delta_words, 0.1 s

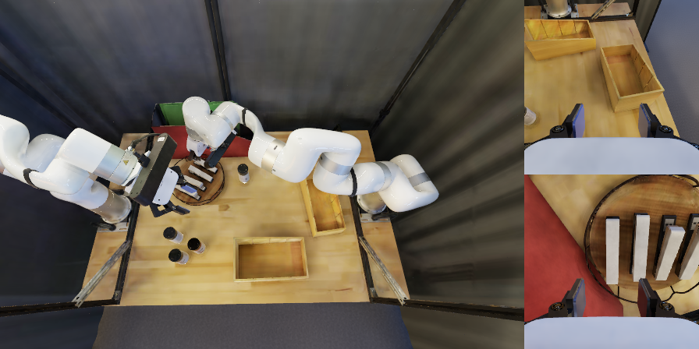R -243 828 492, -18 98 10, -46 0 -89, 54. L -208 646 224, 68 71 -19, -18 -9 -98, 59. Camera 1002, 0 90 43, 100 0 0

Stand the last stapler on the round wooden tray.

R right 45 up 36 near 9 tipaway 0 open 6 L right 0 tipaway 0 open 1
